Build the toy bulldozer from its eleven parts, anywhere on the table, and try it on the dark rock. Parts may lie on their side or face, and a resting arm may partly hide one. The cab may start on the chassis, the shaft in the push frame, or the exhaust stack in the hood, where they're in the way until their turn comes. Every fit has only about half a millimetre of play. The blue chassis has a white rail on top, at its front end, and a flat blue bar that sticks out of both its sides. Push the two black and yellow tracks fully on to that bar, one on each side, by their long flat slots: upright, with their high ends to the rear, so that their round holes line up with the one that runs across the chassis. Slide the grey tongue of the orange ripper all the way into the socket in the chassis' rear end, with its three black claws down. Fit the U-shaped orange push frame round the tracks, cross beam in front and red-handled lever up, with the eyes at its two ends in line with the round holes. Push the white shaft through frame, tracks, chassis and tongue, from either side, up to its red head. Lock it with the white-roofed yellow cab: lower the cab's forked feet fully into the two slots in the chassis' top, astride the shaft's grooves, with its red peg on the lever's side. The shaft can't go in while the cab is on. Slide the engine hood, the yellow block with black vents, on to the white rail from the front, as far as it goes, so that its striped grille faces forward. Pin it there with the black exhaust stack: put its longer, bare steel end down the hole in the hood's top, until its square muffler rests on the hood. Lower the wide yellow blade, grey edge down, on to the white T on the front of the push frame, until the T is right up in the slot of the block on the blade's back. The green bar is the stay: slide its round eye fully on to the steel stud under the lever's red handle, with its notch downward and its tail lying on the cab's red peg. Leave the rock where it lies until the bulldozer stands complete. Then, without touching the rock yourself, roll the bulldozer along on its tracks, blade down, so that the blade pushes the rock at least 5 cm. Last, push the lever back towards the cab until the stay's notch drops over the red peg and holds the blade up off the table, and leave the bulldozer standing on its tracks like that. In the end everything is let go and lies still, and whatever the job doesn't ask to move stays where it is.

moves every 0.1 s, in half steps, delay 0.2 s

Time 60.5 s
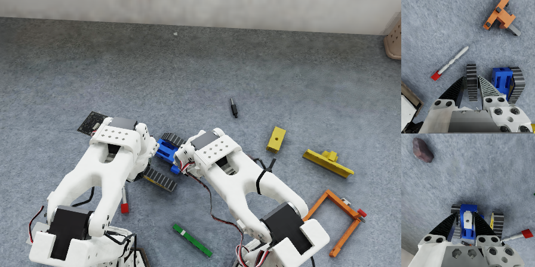C566 R495631293487597520447510416014 L477630293500600498547502588016

L512514490495504502490
L510514489495504502490
L505508494
L505502503
L507500508
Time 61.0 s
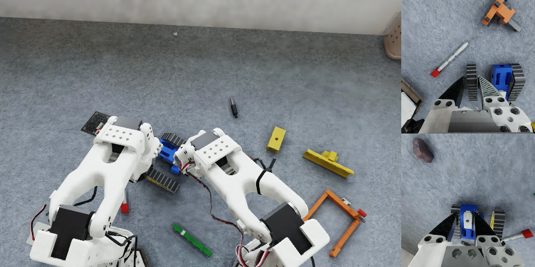C566 R495631293487597520447510416014 L479631292499600496548504588016

L507498508
L506498510
L507500508
L506500505
hold
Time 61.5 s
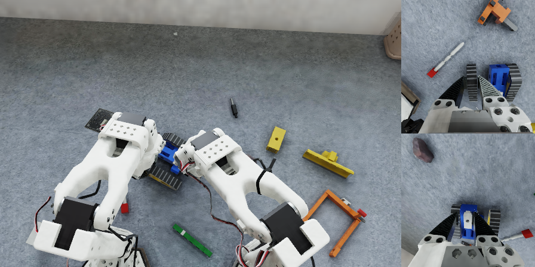C566 R495631293487597520447510416014 L480631294499600497548503588016

hold
hold
hold
L503500499500504500490
L506500501
L507500504
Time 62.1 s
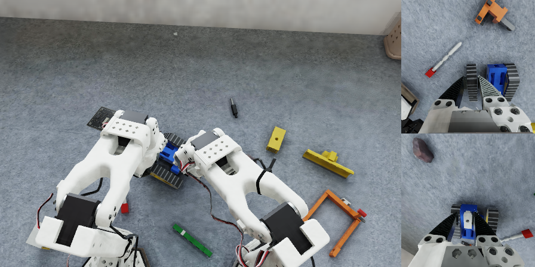C566 R495631293487597520447510416014 L481631295499600497549503587016

L505500507
L504500506
L503500504
L505500507
L507500513
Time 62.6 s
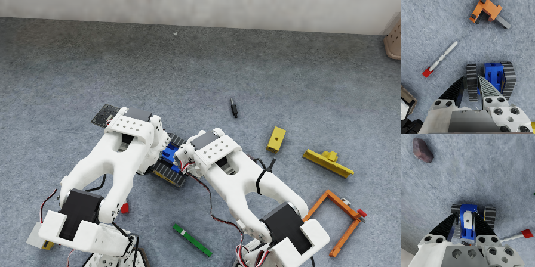C566 R495631293487597520447510416014 L482631296499600497550503587016

L504500509
hold
hold
hold
L503500504500500500490
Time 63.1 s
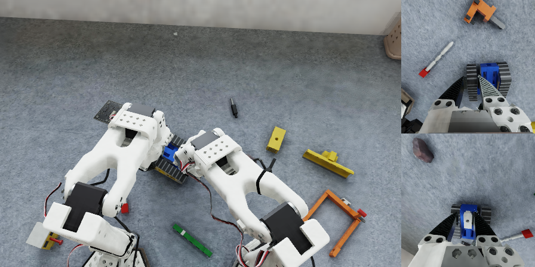C566 R495631293487597520447510416014 L482631297499600497550503587016

L505500507497500501490
L504498509
L504500506
L504500509
L508500511
L504500509
